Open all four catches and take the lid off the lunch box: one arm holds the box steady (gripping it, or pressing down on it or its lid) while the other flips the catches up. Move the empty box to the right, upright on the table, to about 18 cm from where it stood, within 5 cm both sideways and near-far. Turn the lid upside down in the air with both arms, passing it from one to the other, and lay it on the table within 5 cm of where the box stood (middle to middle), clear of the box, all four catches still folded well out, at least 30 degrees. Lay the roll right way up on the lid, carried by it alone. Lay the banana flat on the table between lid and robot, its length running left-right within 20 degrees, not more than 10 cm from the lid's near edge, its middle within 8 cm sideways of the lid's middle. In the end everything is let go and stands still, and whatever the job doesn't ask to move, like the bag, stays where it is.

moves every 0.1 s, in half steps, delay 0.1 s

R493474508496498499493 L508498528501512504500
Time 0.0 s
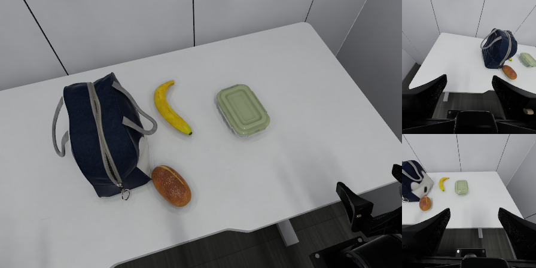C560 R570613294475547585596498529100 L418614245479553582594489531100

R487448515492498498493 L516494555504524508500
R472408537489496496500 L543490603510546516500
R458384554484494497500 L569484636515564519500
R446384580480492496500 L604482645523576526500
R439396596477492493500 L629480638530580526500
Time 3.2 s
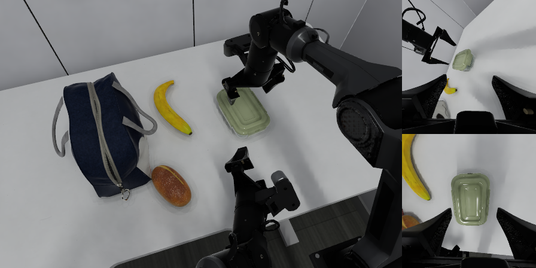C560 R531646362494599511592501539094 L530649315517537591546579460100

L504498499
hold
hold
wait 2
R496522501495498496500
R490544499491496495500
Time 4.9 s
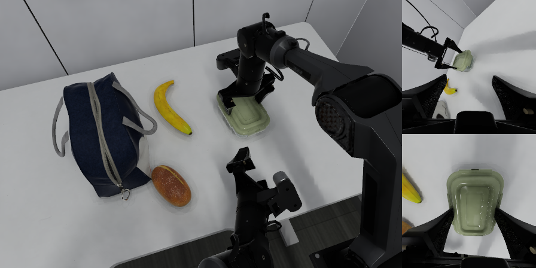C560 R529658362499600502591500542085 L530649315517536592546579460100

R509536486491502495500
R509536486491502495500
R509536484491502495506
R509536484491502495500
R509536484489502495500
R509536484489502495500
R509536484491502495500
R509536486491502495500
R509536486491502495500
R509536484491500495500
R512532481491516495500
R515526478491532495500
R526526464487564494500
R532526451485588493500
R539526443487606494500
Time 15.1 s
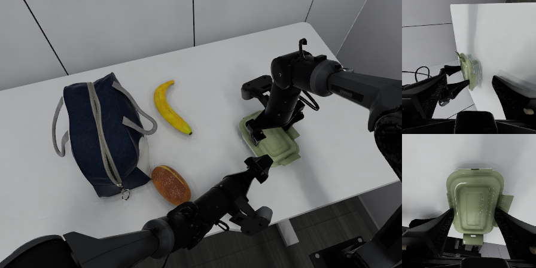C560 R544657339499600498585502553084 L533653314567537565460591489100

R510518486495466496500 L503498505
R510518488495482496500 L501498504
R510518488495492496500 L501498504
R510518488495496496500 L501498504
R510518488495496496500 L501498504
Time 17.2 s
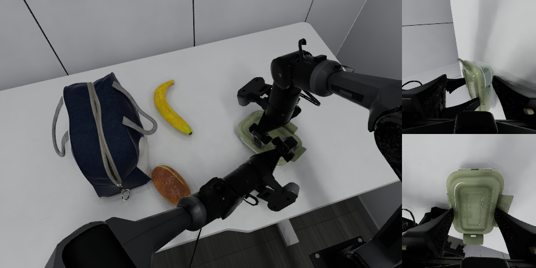C560 R544657340500600498572501570084 L549655326568537563459591490100

R510536474487500494500 L494394513540498460500
R510536474487500494500 L491376510540498458500
R510536474487500494500 L485380502534498464500
R510536474487502494500 L480388496528500471500
R511536472487502494500 L482398497522500477500
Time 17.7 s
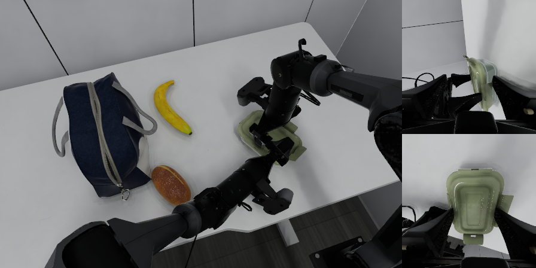C560 R544657340500600498572501570084 L546652325571522567470595500100

R511536472487502494500 L485402500521500479500
R512536474487500494500 L492406504519500481500
R512536474487500494500 L497408510519500481500
R512536474487500494500 L487420500512500487500
R512536474487502494500 L476432490506500495500
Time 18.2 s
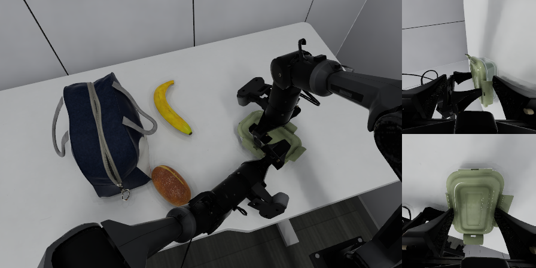C560 R544657340500600498572502570084 L544651323571521567471596501100

R509528478491502495500 L453456490484492491500
R507520483493502496500 L433484492464486487500
R507518485495484496500 L422514507444478470500
R506516487495468496500 L417538525433472460500
R506518487494434498500 L419544531431468453500
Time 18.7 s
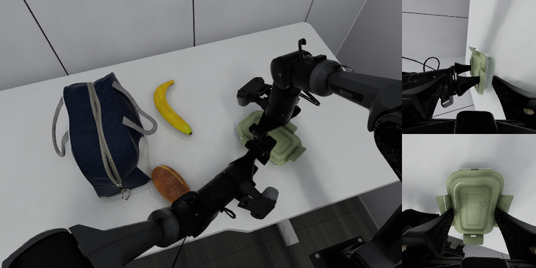C560 R544657340500600498570502571084 L535647321568527568481596481100

R507518485494408498500 L423542533431468451500
R510518482493380496500 L415538545436466455500
R512518481493366496500 L421532545447468463500
R512518483495362496500 L459518519470484480500
R512518483495360496500 L485510500486496491500
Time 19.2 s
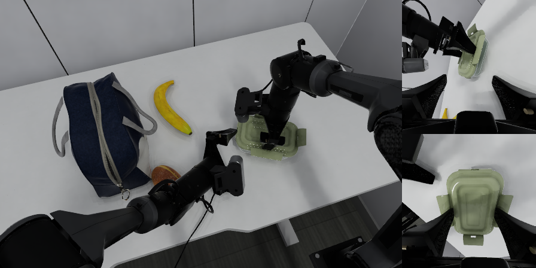C560 R543657340499600498509502600084 L521654328562536570515581444100

R512518483495372496500 L492506498
R514518483495382496500 L492504498
R513518485495410496500 L509506518
R513518485495434496500 L528508538
R514522483493462496500 L538508552
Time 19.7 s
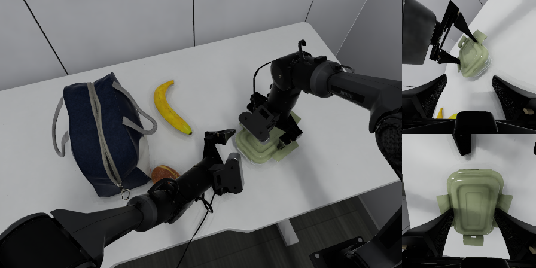C560 R543657340500600497435502576084 L522655329562537569517579441100

R515528479491482495500 L540506552
R516532476489492495500 L527502535
R517538472488496492500 L514500521499500497500
R517536472488498492500 L509472511510500488500
R515536471489498495500 L507442511522500477500
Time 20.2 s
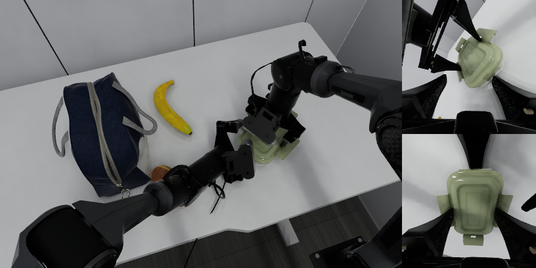C560 R543657340500600498427502568084 L528658336562539568516579440100

R517536472487500494500 L507408511533500466500
R515536471487500494500 L508380513543498457500
R515534471487500494500 L500380506540498460500
R513536471487500494500 L492382500534498464500
R510536468487500496500 L486392491526498470500
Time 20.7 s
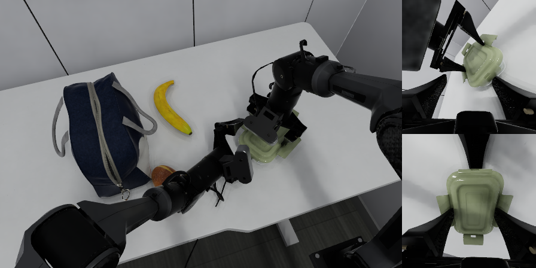C560 R544657341501600499427502568084 L528654335565525571523583450100

R510536468487500496500 L483394488523498474500
R510536468487500496500 L487396494520500475500
R510536468487500496500 L495400503520500477500
R510536468487500496500 L500406508518500476500
R509534469487500496500 L501410509517500478500
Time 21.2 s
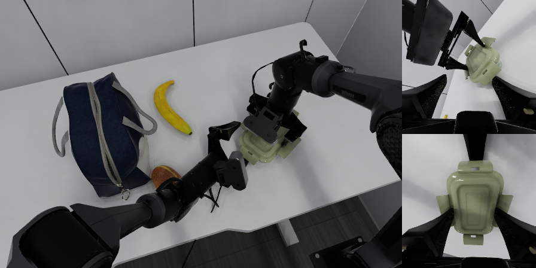C560 R544657341501600499427502568084 L526652332566521572526584452100

R509534469487500496500 L485420493515500479500
R510536468487500496500 L468432475511500485500
R506528473489500496500 L469448453524502505476
R505520478492500498500 L476470436535504528476
R505522478492500498500 L494490439548506548487
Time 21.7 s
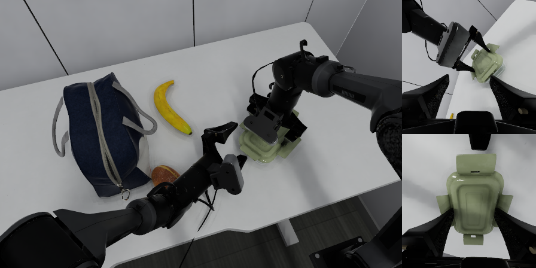C560 R544657341501600499427502568084 L522644327567515573526587458084

R505524476492500498500 L511496443554508556500
R505524476492500498500 L515490459548508548500
R505524476490500497500 L511486470539506537500
R505524476490500497500 L503484484526502518500
R505524476490500497500 L498484493515500507500
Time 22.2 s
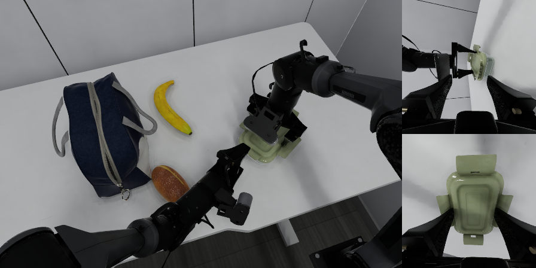C560 R544657341501600499427502568084 L525646318567516573492599485077

R505524476492500498500 L495484496506500500500
R505524476492500498500 L495486496
R505522476492500498500 L495486496
R505524476490500497500 L497486497
R505524476490500497500 L497486497
R505524476490500497500 L496486499
R505522476492500498500 L496486499
R505522476492500498500 L496486499
R505524476490500497500 L496486499
R505524476490500497500 L496486499
R505522476492500498500 L496488499
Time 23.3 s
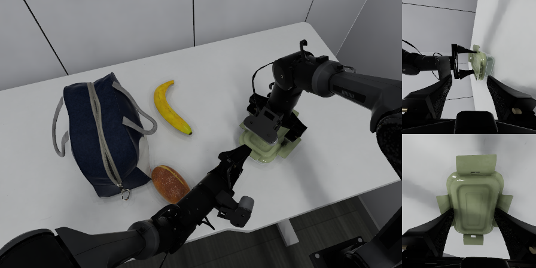C560 R544657341501600499427502568084 L525645317567516573489599489077

R505524476492500498500 L496492499
R505524476490500497500 L498496499
R505524476490500497500
R505524476490500497500
R505522476492500498500
R505522476492500498500
R505524476490500497500
R505524476490500497500
R505524476492500498500
R505524476492500498500
R504516487494500498504
R504508495496500499500
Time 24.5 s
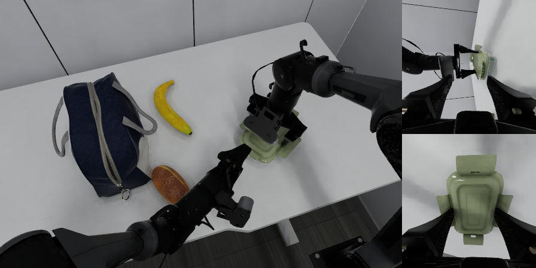C560 R544657341501600499427502568084 L524644317567514573490599490077

R501488496498500499500
R501468498
R501450498
R501436498
R501436496 L512500514
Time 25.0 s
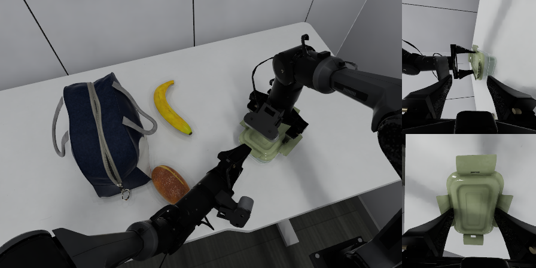C560 R544653342502600498426503568084 L524644317567514573490599490077

R502442494 L527500529
R502462494 L542502547
R501478496 L549512553
R501488496 L550520555496500505500
R501492496 L549522557496500505500
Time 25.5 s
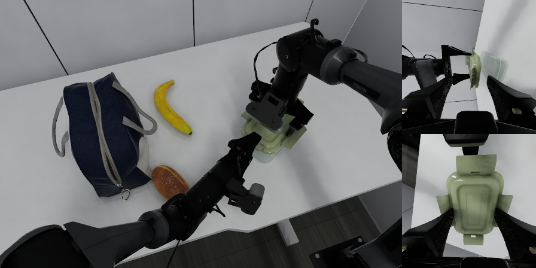C560 R544646341502600497426503567084 L531641324567511573493599492077

R501492498 L545522552496500505500
R501492498 L540522546496500505500
R501492498 L525522529496500505460
R501492496 L512520514496500505460
R501492496 L505520506496500505460
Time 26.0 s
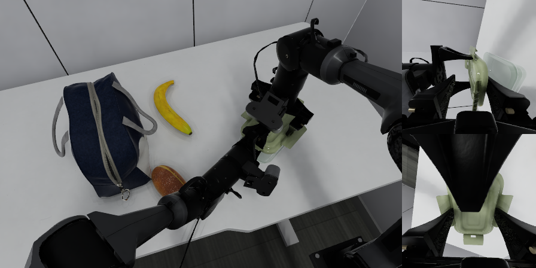C560 R544645341502600498426503567084 L539643332567512573492599490053

R501496496 L505508504499500504460
L505498506502500501469
R501500496 L505488506504500499481
L505488506504500499481
R501500496 L505488506504500499481
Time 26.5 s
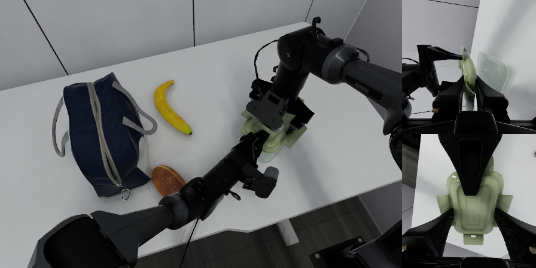C560 R544644342501600498426502567084 L538646332566516573490599488020

R501498496500500500514 L505488506
R501496496500500500507 L505488506
R504474499503506503500 L505490506
R506454502506512506500 L503488505
R517458512505544512460 L483490482
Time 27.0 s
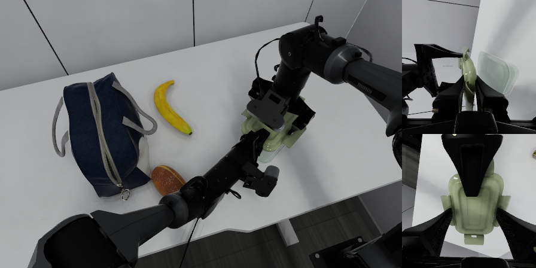C560 R544642341501600499426501568091 L539645333566515573490599489020

R529472522501576517460 L464494462
R537492528494602519468 L442488438492498491490
R539502529491612522487 L430480428486496485490
R541506531487616521500 L436464436463488457490
R540512533485618522500 L445454449445480435490
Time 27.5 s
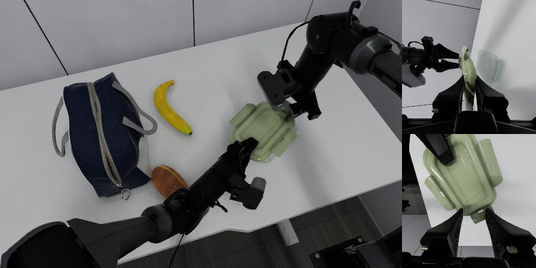C560 R549638345489599501474496596045 L529643324566516574494599484020

R542516534483618520500 L455448463429476413490
R542514534481616521500 L459452469421474402490
R538524533486606519500 L463466472417474397490
R536536534490598518500 L465480472416474394490
R524554524495564511500 L468488475418474393490
